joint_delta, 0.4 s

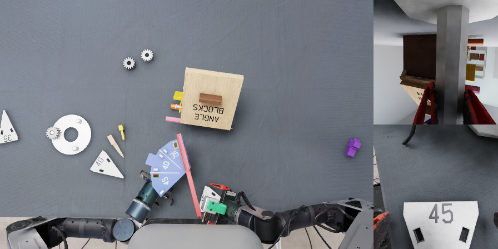R joints -24 135 -29 -84 -69 28, 137 -60 33, 20 61 -76, 95 -33 -1, 98. L joints 32 138 -42 -38 -64 -75, 266 68 80, 81 -50 -30, 52 85 -1, 24. Camera 279 0 995, 11 1 -99, -2 -100 -1

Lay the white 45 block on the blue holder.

R498510489498501494501 L501499503491498502476
